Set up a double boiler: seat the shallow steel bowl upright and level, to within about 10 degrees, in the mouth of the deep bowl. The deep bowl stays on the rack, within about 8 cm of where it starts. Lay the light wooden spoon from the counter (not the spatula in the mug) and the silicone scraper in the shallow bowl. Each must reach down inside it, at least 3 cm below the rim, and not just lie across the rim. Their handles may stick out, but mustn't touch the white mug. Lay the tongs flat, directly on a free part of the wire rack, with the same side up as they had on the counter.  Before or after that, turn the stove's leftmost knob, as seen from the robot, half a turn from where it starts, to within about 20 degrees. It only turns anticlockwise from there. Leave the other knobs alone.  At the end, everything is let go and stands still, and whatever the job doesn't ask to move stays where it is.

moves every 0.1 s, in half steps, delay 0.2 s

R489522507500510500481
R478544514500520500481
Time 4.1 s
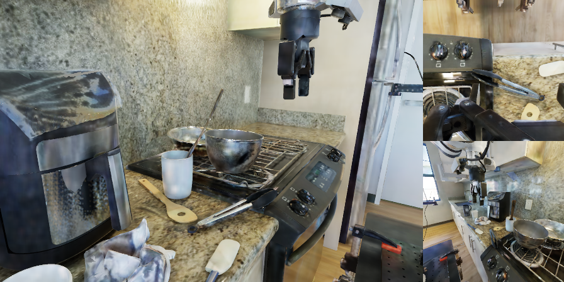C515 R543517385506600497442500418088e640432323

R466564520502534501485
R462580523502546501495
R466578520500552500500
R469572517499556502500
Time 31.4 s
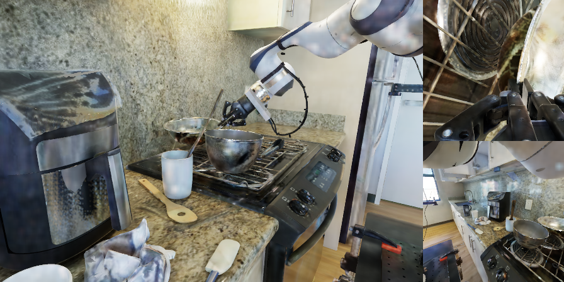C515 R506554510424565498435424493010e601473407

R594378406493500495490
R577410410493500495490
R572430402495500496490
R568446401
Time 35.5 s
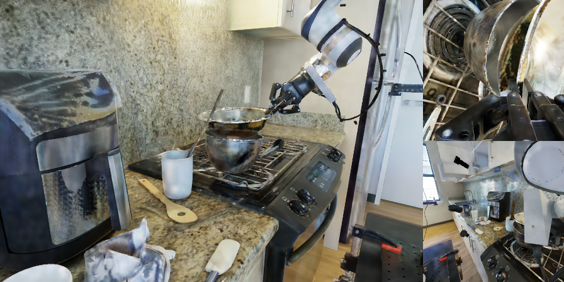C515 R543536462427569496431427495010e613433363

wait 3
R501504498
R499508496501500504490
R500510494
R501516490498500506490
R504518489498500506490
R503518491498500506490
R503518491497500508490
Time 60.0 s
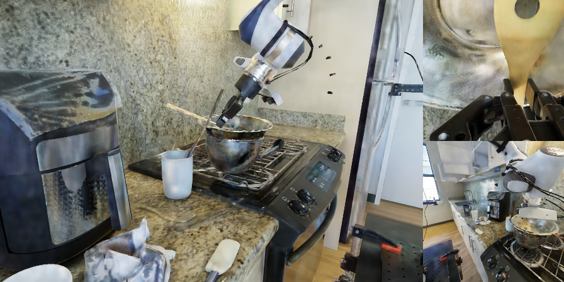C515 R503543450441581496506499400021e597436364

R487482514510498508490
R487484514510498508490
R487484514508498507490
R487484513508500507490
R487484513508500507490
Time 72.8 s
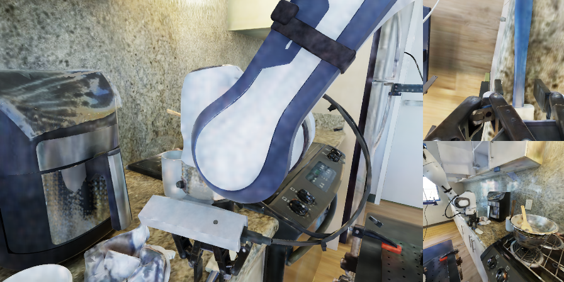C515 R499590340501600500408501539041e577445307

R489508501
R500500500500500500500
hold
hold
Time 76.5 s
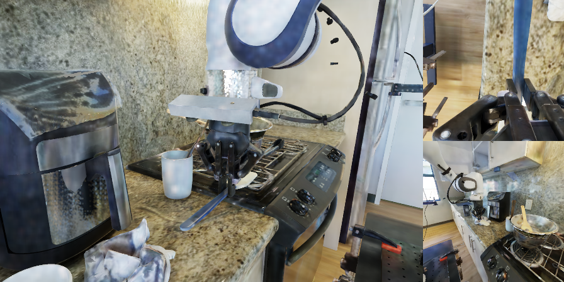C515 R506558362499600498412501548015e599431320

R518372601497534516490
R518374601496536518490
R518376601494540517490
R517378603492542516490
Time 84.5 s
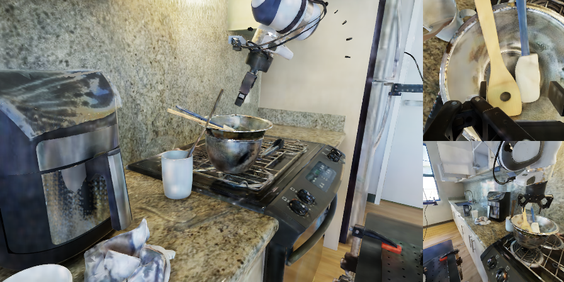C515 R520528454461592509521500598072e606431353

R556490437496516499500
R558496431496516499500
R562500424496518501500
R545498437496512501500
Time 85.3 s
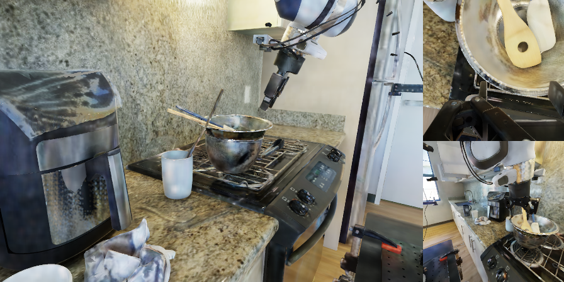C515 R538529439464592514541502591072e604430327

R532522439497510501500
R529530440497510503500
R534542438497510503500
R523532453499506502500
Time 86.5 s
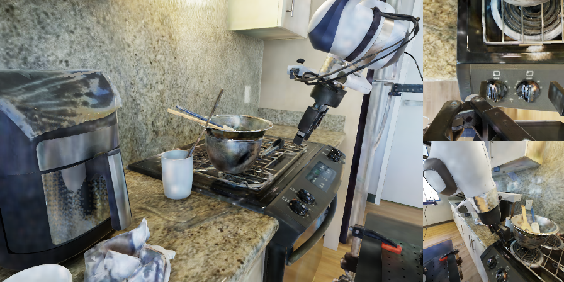C515 R558548420466592517555505583072e608433309

R496560473497494501500
R496564475499492504500
R497578472499492504500
R491562478497492503500
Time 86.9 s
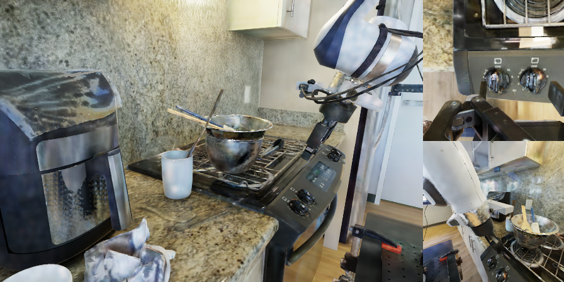C515 R564558415466592518556504583072e610432312

R490568480496492501500
R485566482495492502500
R482566483497492503500
R482564483495492502500
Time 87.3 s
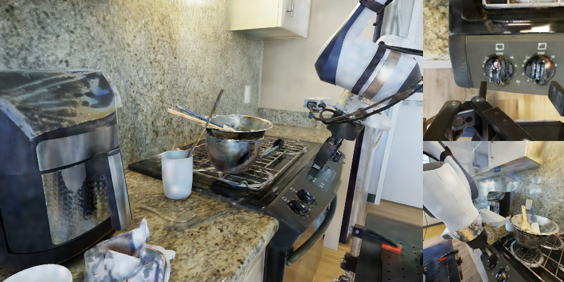C515 R567568411466592519556504583072e610430320

R475550492495492502500
R463540502497494503500
R456532510499494504500
R454528512499494504500
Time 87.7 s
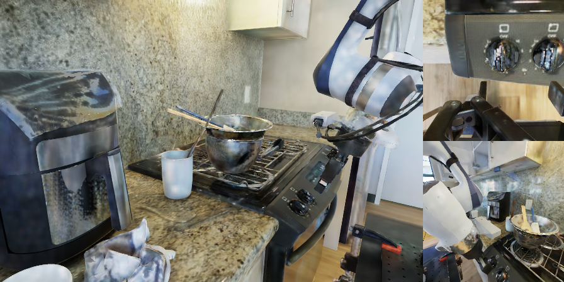C515 R571577407466592518556504583072e609429331

R452528511497494503500
R452526511496494505500
R451524513498494506500
R453524513498494506500
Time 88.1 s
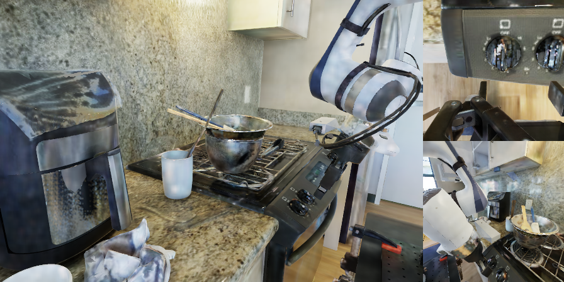C515 R571580407467593518556504583072e607429339

R455520514498494506500
R459516515499494504500
R461510516499494504500
R463506517498496506500
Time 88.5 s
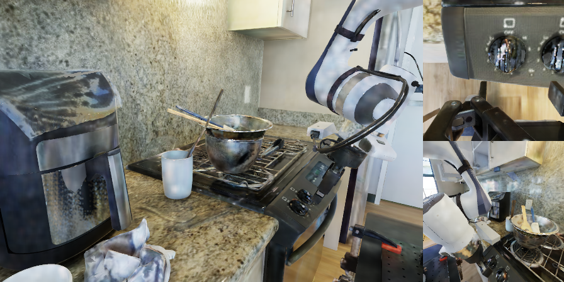C515 R570583406467593518555504583072e606429344

R463502517498496506500
R463500517500496506500
R463500517500496506500
R463500517500496506500
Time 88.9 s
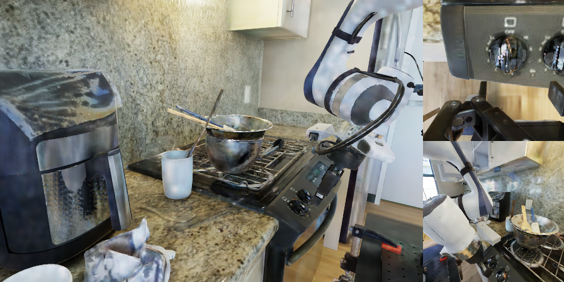C515 R569584406467593517555504583072e605429346

R463500517500496506500
R463500515500496506500
R463500515500496506500
R463500515498496506500
R463500515498496506500
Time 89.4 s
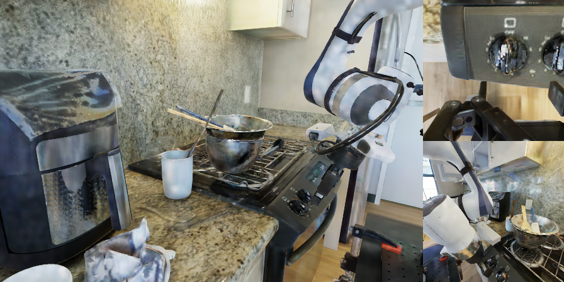C515 R569584407467593517555504583072e605429346

R463500515498496506500
R463500515498496506500
R463500515498496506500
R463500515498496506500
R466502514498496506500
R475504506
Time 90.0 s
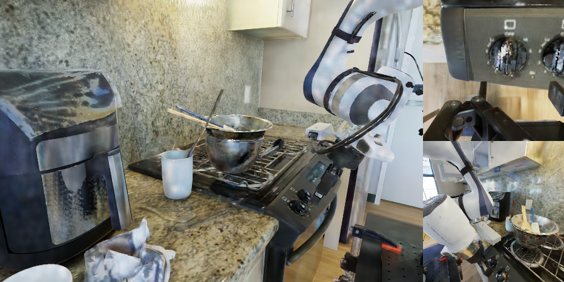C515 R569584407467593517555504583072e605429346

R485504501
R491504497
R494502498
R494500498
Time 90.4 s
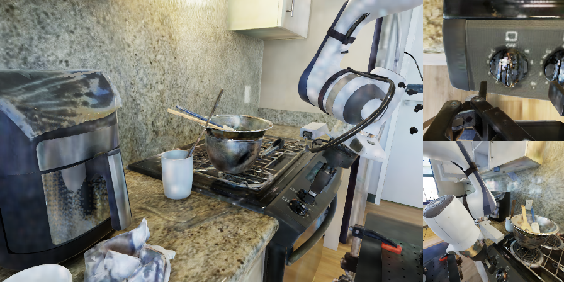C515 R565584409465592517554505584072e604430349

R494500498
R494500498
R494500498
R496500499492518506500
R496498499484538509500
R494498498471574516500
R494498498461602520500
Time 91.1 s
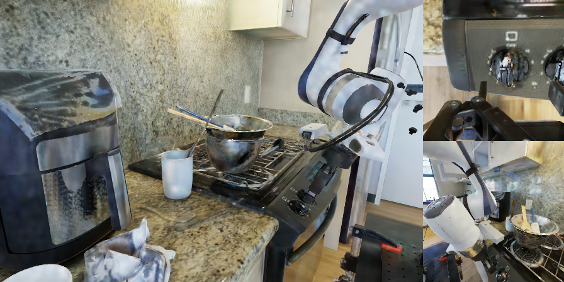C515 R565584409465592516555506583072e604430349

R494498498454620524500
R495498496451628525500
R495498496448632527500
R493498495448634527500
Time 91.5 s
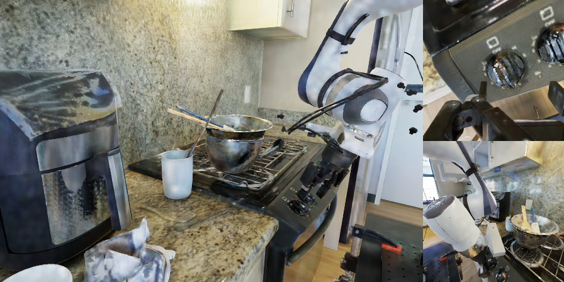C515 R565584409465592517587525542072e604430349

R486506497459608522500
R479512499466582518500
R472522501476560515500
R469526504482546511500
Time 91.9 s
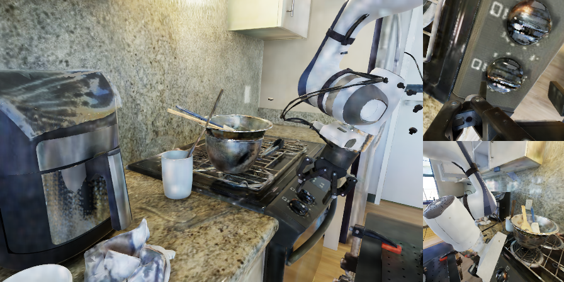C515 R565585409466592517590538477072e604430350

R473528505485536507500
R479524505490526505500
R485522506493518502500
R487520506497510501500
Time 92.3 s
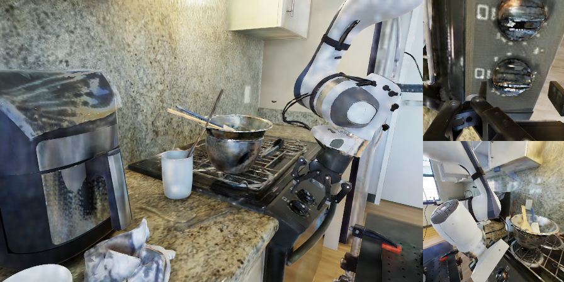C515 R562588409464592516580539454072e603432356

R490518505
R490520505
R490518503
R493512502
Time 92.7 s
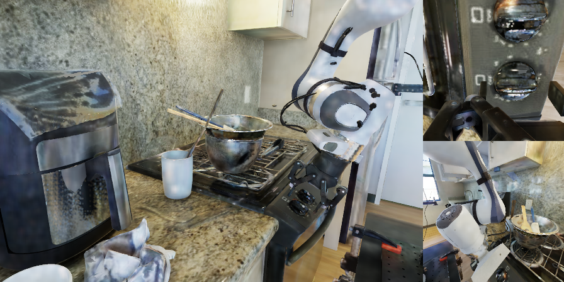C515 R560591410463592516576539448072e602434361

R494508500
R496502501501498496460
R496498499501500496460
R496498499501500496460
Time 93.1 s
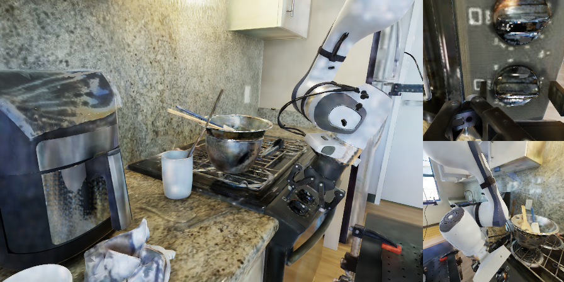C515 R560593411463592516576539448071e601435365

R497498497501498498460
R499494491501500498460
R499494491501500498460
R499494491501500498460
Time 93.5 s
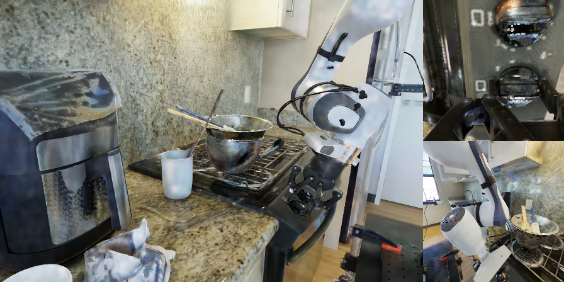C515 R559593411464592516576539448054e601435365

R499494491
R499494491
R499494491
R499494491
R499494491
R499494491
R499494491
R499494491
R499494491
R499494491
R499494491
R499494491
R499494491508480494490
R499494491516462491490
R499494491529428484490
R499494491538402481490
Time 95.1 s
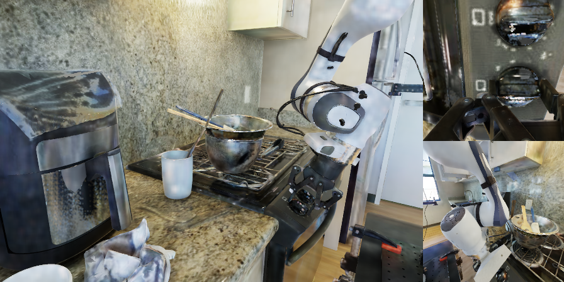C515 R559593411464592516578539451054e601435365

R499494491545384480490
R501496492548376478490
R501496492550372479490
R501496492549370481490
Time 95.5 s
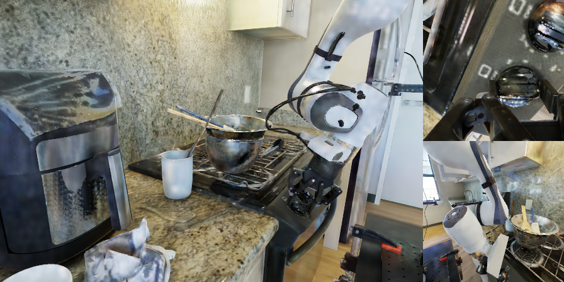C515 R559592411466593517594535498054e599435364

R501498492549370481490
R501498492549370481490
R503498492549370481490
R502498494546370482490
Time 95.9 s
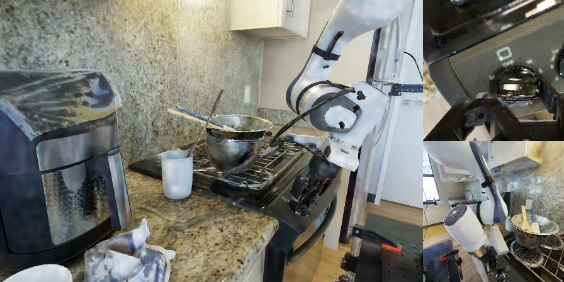C515 R559592411467593517577516562054e598435363

R502500494546370482490
R502500494546370482490
R502500494546370482490
R501500496546370482490
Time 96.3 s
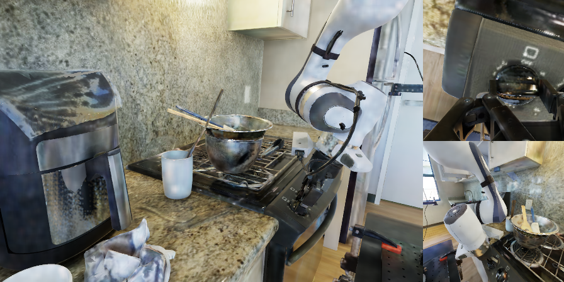C515 R559592411467593517523491597053e597435362

R501502496546370484490
R501502496548370485490
R501502496541388487490
R501502498533406490490
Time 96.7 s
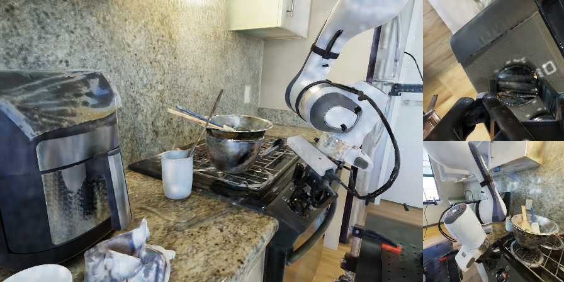C515 R559592410467593517466472590053e597435361

R501502498523438495490
R501502498513464500490
R501502498505480504490
R501502498502490505490
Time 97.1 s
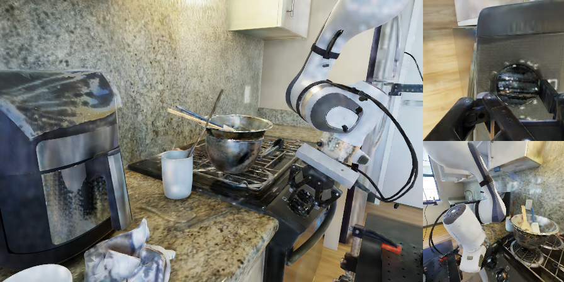C515 R559592410467593517425464556053e596435360

R501502498502492505490
R501502498502494507490
R501502498502494507490
R501502498500494506490
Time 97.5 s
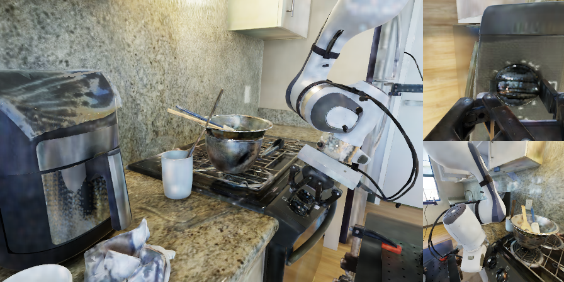C515 R559592410468593517423464552053e596435360

R501502498500496506515
R501502498500496506515
R501502498500496506515
R503502499500496506509
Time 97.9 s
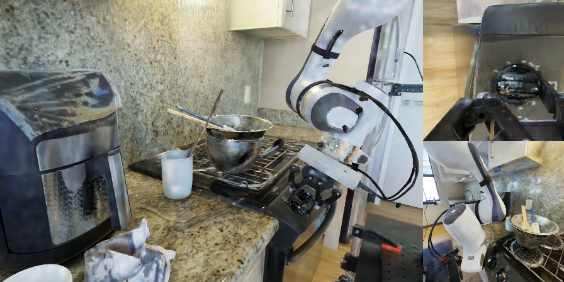C515 R559592410467593517423464552053e596434360

R503500499501496504500
R504500499
hold
hold
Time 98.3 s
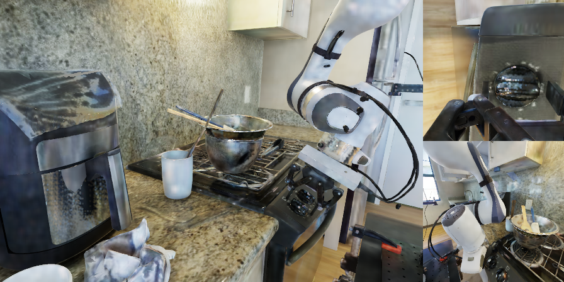C515 R559592410466593516423463552068e596435360

hold
hold
hold
R507484498501498503520
R510470495501498503520
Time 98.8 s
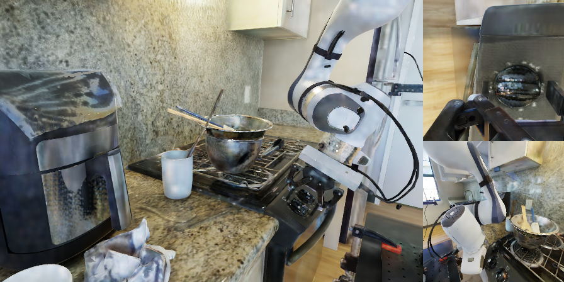C515 R559592410465592516423462551068e597434360

R510438495501500503517
R508410496499502502508
R501402496
R497404497501506503500
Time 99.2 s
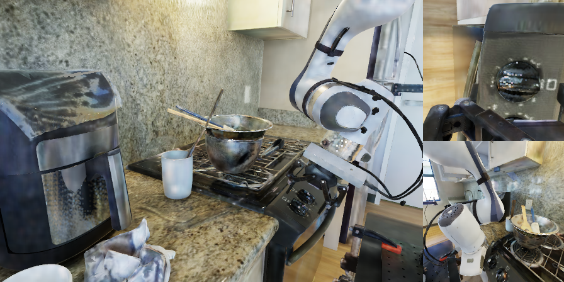C515 R561591410465593515421462549089e598433358

R498430493504508501500
R502456494504508501500
R504478495502508501500
R503490499501506498500
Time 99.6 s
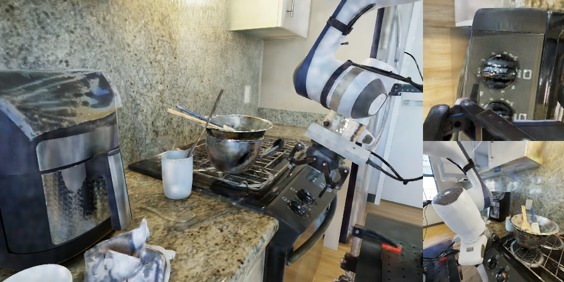C515 R560578410464592514421462548088e609429345

R499494502501506498500
R497494503501506498500
R496494505501506498500
R496494505501506498500
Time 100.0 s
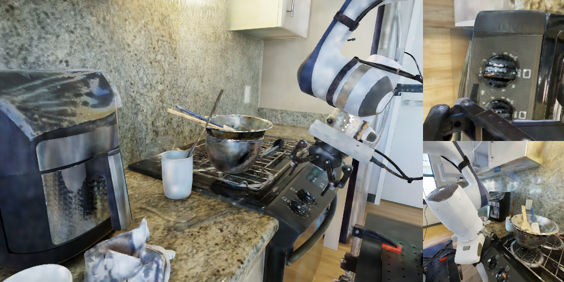C515 R561577409464592515421461548088e611428342

R496494505
R496494505
R496494505
R498494506
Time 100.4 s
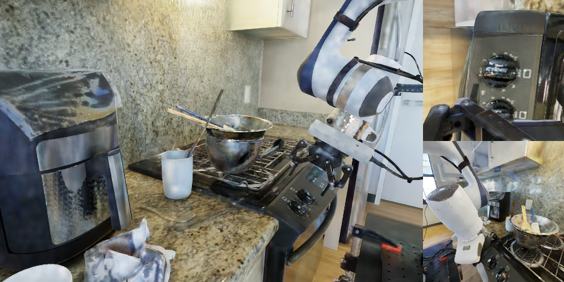C515 R561577409464592515422462549088e611428342

R500494506
R502496507
R504498508
R504498506
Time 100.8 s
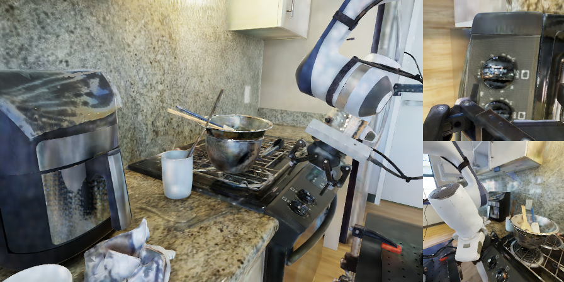C515 R560576409464592515422462550088e611428342

R504498506
R504498506
R504498506
R504498506
R504498506
R502500505
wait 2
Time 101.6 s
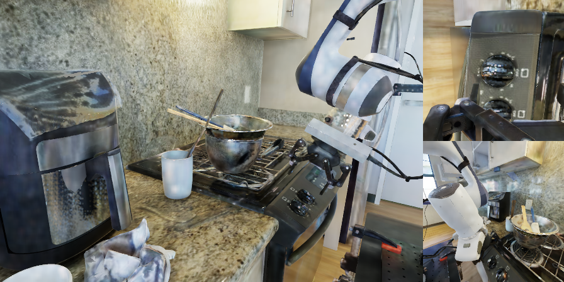C515 R560576410465592516422462550088e611428342

hold
hold
hold
hold
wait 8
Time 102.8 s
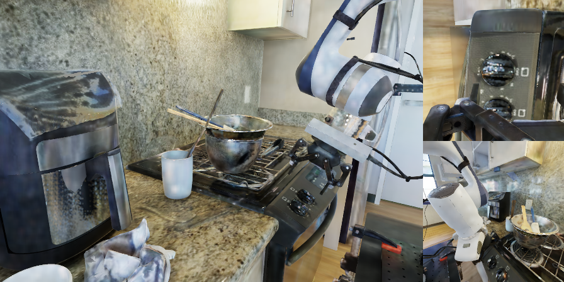C515 R560576410465592516423462551088e611428342

done
